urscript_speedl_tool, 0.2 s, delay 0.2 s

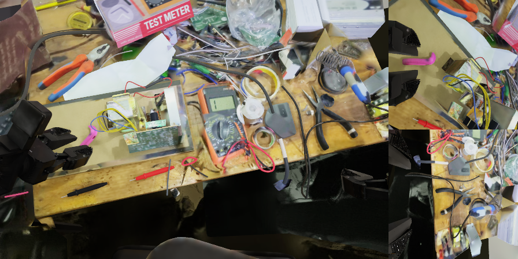R 328 662 129, -8 89 44, 99 0 17, 82. L -255 753 197, 34 84 43, 79 -1 -61, 26. Camera 814, 0 96 29, 100 0 0

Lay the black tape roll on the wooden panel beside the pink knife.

speedl(in_tool([0.000, 0.000, 0.000, 0.00, 0.00, 0.00]), a=5) # right
rq_move(0) # right
speedl(in_tool([0.139, 0.179, -0.098, -0.04, -0.14, 0.09]), a=5) # left
rq_move(174) # left
